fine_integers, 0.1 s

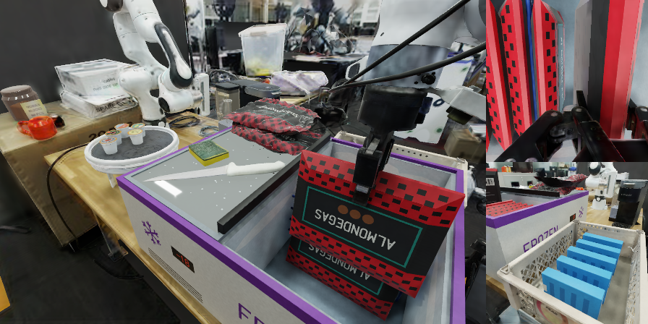R 378 280 311, -6 15 -99, -21 97 15, 37. Camera 258 629 553, 68 -53 -50, -62 -78 -1
37791,28024,31059,3320,-30751,-2359,3653

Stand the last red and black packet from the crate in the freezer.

38978,28897,27890,3459,-30820,-2832,24
